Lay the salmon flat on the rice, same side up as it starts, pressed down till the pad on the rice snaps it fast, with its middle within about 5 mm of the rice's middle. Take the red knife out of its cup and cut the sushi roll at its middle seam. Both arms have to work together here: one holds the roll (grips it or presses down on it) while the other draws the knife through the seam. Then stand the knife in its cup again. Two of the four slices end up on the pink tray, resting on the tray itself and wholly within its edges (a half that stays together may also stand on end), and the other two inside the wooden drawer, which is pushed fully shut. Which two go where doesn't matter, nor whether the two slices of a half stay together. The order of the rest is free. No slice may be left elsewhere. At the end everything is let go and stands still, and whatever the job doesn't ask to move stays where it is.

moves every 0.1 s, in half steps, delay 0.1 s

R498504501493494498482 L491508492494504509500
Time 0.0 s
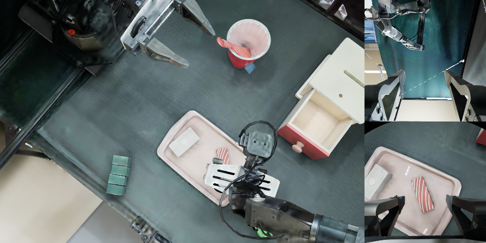C578 R532705268495591542404485523065 L508640314576489436564499577065

R497508502485488496482 L482514486488506521500
R493508508479484496489 L472522476484510532500
R492504516478486497500 L466526471484512535500
R490504517478486497500 L466528471483512538500
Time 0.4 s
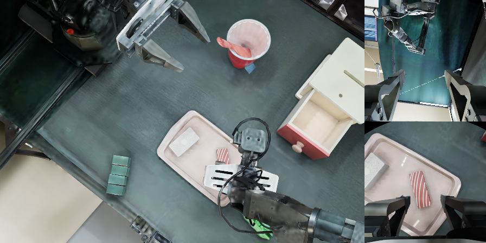C578 R532707267496595530401492513046 L504643311575495434566517573065

R488502514476486498500 L466528471484510539500
R487502512476484498500 L467528472487508540500
R488502514476486498500 L464526469486510541500
R487502512476486498500 L466522471486508541500
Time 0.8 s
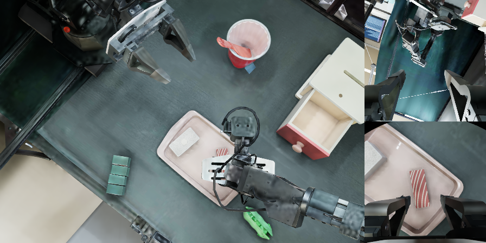C578 R531710267498599515400498501046 L499649306570507429562542566065

R490502513478486497500 L468516471487508540500
R490502513479488498500 L467514470490506540500
R490504513482488499500 L467510470492506539500
R490512513490494503500 L468510471494504539500
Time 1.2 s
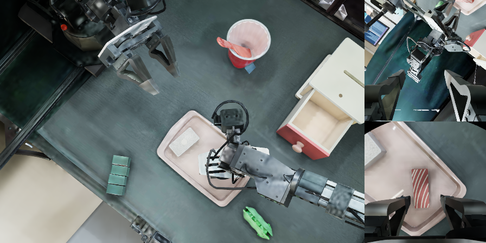C578 R531712268502600501400502491046 L493654302564521426550562561065

R490520513 L470510470494502539500
R490512513 L482502479496500525500
R488512511 L486502481498500521500
R491512512 L487502482501498522500
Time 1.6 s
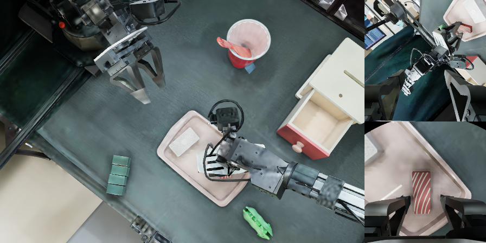C578 R530716268502600499401502490046 L489657299558532425535573558065

R493512510 L484502479501498522500
R494510509 L489498486501500512500
R498510507 L492496486503500508500
R498510507 L493496488502500509500
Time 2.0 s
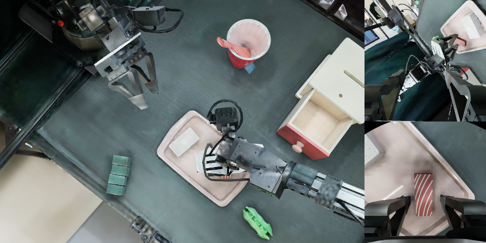C578 R530717269500600499401500490046 L487660298555540426523577559065

R498510507 L492498486503500510500
R498508507 L492498486501498512500
R498508507 L492500486502498513500
R498508507 L495494486502500506500
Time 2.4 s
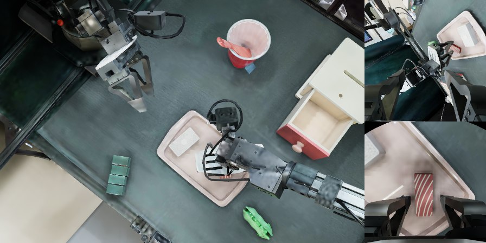C578 R530717269500600499401500490046 L485662296552546428515578561065

R498508507 L498490491
R498510507 L501488492
R498508507 L502486493
R499508508 L502486493
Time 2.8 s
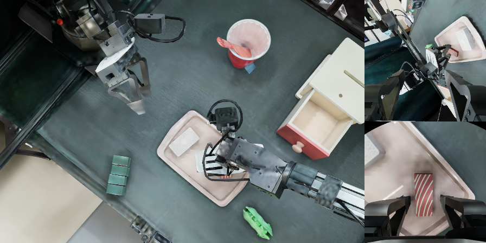C578 R530717269500600499401500490046 L485662296552547429513578561065

R499508508 L502486493
R498510507 L502486493
R498510507 L504486492
R498508507 L501486492
R498508507 L502486493
R498508507 L502486493
R498510507 L502486493
R498508507 L502486493
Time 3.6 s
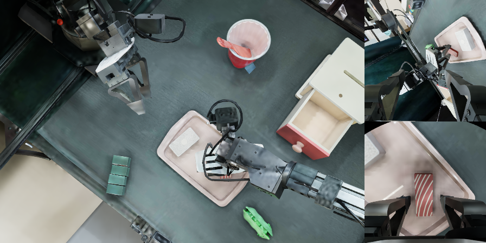C578 R530717269500600499401500490046 L485662296551547429512578561065

R498510507 L502484493
R498508507 L502486493
R498510507 L502486493
R498508507 L502486493
R498504504500502500460 L496494488500500507500
R500502500500500500460 L489504486504494519500
R497502500500500500468 L482512483507490530500
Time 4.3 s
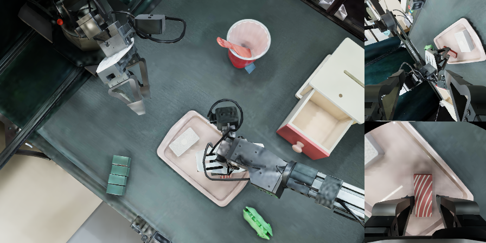C578 R530717269501600499401501490026 L484663295550551430506578562065

R496502498498500501475 L478518481510488533500
R496502498500500503475 L480518480512484533500
R496502498500500503475 L477518480514482535500
R496476498500508500490 L478518481517480532500
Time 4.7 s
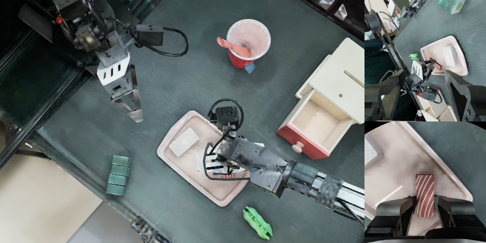C578 R530717269501600499401501490026 L480669293543567439481572566065

R496450498501516502490 L478518481517480530500
R486428505500522503490 L480520483519478528500
R471408514503524508490 L480520483519476526500
R463418520504532509490 L483520488521474524500
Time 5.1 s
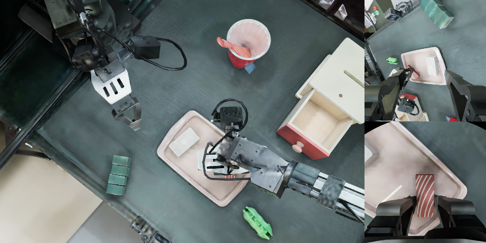C578 R531711268504600497400505501026 L477674291535582454457558569065

R460436523506538508490 L483520488521474522500
R454454525505542506490 L486520488523472520500
R450468527504542505490 L484520489523472518500
R446478528504542505490 L486520491525470516500
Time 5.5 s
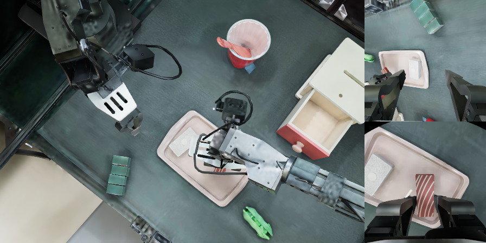C578 R524705272503600499404503526026 L474680289529592473437540566065

R446482528502542506490 L488522494525470514500
R444482529502542506490 L489522496527470512500
R443480527502542506490 L489520496527470510500
R444482529502542503490 L489520496526468508500
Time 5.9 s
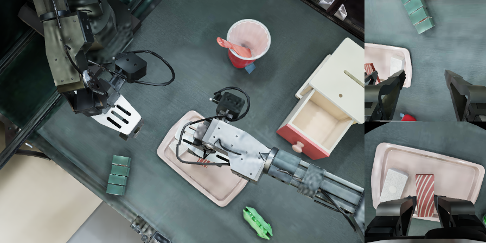C578 R516704276502600499414502551026 L471685289523597494421522557065

R444480529502540503490 L490520497528468507500
R451482524502538503490 L490520497529470506500
R458480521504536505490 L492520499528470504500
R465482516504528505490 L492520499528468501500
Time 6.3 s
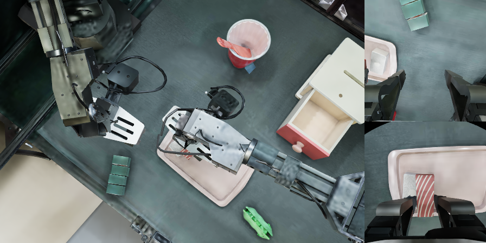C578 R509704279502600499430502571026 L469691289516597517410508542065

R469484516504518505490 L492518499527472500500
R478484511504510505490 L494510499520480500500
R484488509504506505490 L495502496513486500500
R489490508504502505490 L498500497512488499500
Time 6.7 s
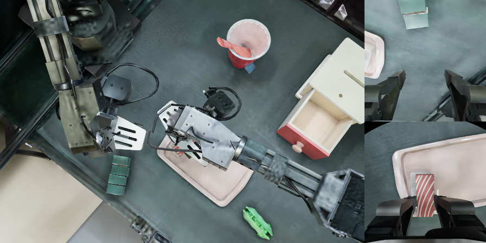C578 R506705281502600499435502576026 L468695289511594532404502529065

R488496507 L498500497510490497500
R488496507502502506490 L498500497510490497500
R488490507502502506490 L499498496506494498500
R490486507502502506490 L498498497508492497500
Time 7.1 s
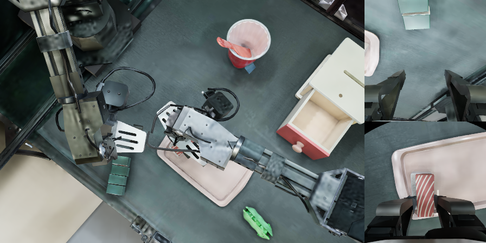C578 R506708281503600499435502576026 L467697289509591540403500523065

R492482506504502505490 L498500497510490497500
R492480506504502505490 L498496497506494498500
R494480505 L500492497
R494480505 L502490496
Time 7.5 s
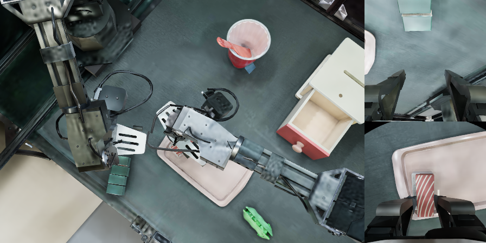C578 R505708281502600499436502577026 L467698289508589544402500518065

R492480506 L502490496
R492480506 L502490496
R492482506 L501490494
R492478506502500506490 L501490494
R491478504502500506490 L500492497
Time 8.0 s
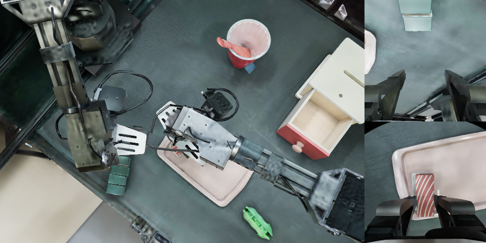C578 R505708281503600499436502577026 L467698289508590544402500518065

R492478506 L500494497
R492478506 L500494497
R492478506 L500494497
R492478506 L500494497
R492478506504500505490 L500492497
R494480505 L502494499
R495484504 L502494499
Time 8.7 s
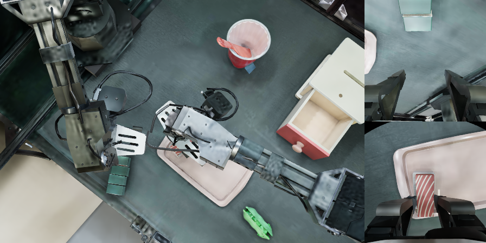C578 R505708281502600500436502577026 L467697289508589544402500518065

R495484504 L502494499
R495484504 L500496497
R497486502 L500496497
R497486502 L502496499
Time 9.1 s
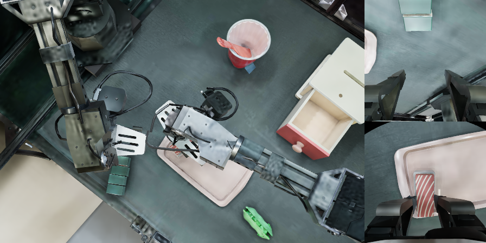C578 R505707281501600500436501577026 L467697289508589544402500518065

R500488503 L500496500
R497486502 L502496499
R498488501 L502496499
R500488503 L500496500
R500488503 L500496500
R500488503 L500496500
R500488503 L500496500
R500488503 L500496500
R500488503
R498488501
R498488501
R498488501
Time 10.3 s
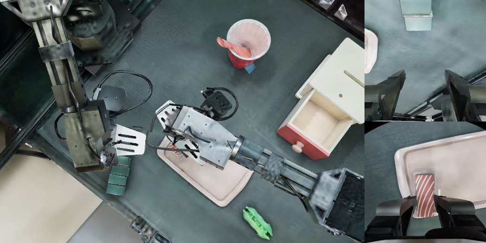C578 R505707281501600500436501577026 L467697288509590543402500518065

R498488501
R497500502 L498506474
R496512501 L495510446
R497522500 L492518426
R500530497 L490522420
R500526497 L493518440
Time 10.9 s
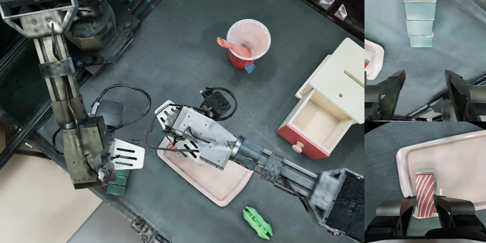C578 R504709282500600501436499577026 L466698278509590543402501519065

R502520496 L494522445
R504516495 L493528440
R504514495 L495544456
R503514498 L495556476
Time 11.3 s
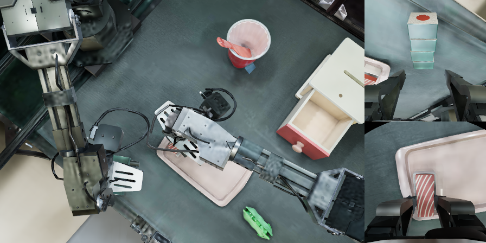C578 R503710282499600501436499577026 L465702269509590543402501519065

R504514495499500498540 L499556488
R504514495499500498540 L500548493
R505490494499500498532 L500532497
R507462492499500498513 L500518500
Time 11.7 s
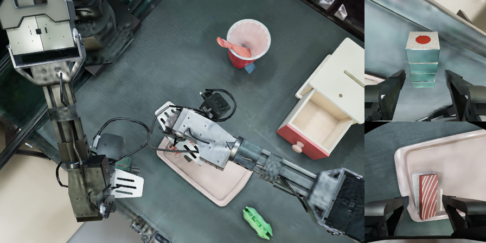C578 R504711282500600501436499577063 L465709267509590543402501519065

R518458481502494496500 L498512504503500500460
R524454472506488498500 L500510503503500500460
R533464460510480497500 L500510503503500500460
R540480453512476496500 L500508503503500500464
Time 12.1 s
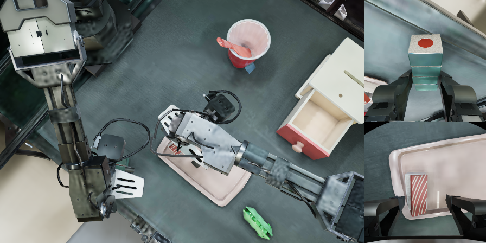C578 R508706278503600503431500573064 L465709267509590543402501519037

R547488450512476496500 L500508503503500500464
R552492446514474495500 L500508503503500500464
R557492445512472493500 L500490503
R560494443514472492500 L500472503
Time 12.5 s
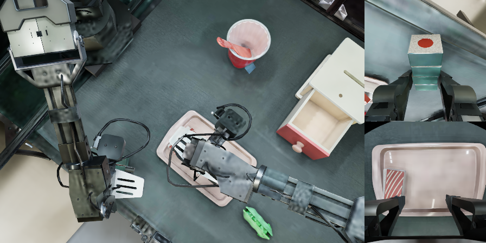C578 R517705269506599511421498561064 L465709267509590543402501518037

R543496458511480494500 L500472500
R543498458509478496500 L506460498
R553500453510476493500 L512452499
R549500456510478493500 L513452498
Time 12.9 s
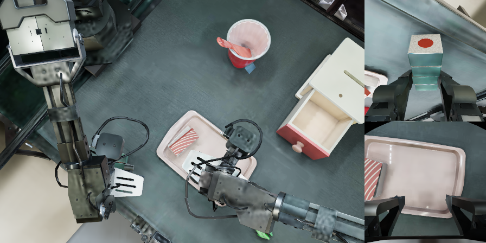C578 R525705261507598518413498549064 L465705268509589546402500518037

R543500458510480493500 L513460498
R538500464508482494500 L514468499
R534502469506484495500 L516472498
R531504474506488495500 L515474496
